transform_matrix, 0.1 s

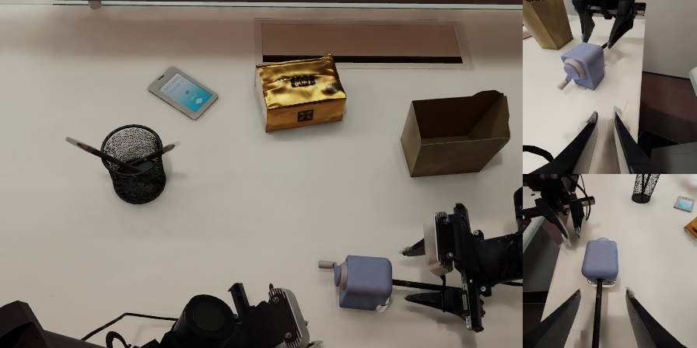R 341 -218 69, 0 79 -61, 100 -1 -1, 61. L 254 -68 35, 33 -83 -44, -93 -36 0, 25. Camera 27 4 866, 50 0 -87, 5 -100 3
right matrix: 0.014 1.000 -0.004 0.341 0.615 -0.006 0.789 -0.218 0.788 -0.014 -0.615 0.069; gripper: 0.061
left matrix: 0.161 -0.932 0.326 0.254 -0.414 -0.363 -0.835 -0.068 0.896 0.000 -0.444 0.035; gripper: 0.025

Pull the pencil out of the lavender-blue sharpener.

right matrix: 0.006 1.000 -0.018 0.338 0.590 0.011 0.807 -0.222 0.807 -0.016 -0.590 0.072; gripper: 0.050
left matrix: 0.182 -0.905 0.384 0.238 -0.379 -0.425 -0.822 -0.067 0.907 0.004 -0.420 0.042; gripper: 0.030
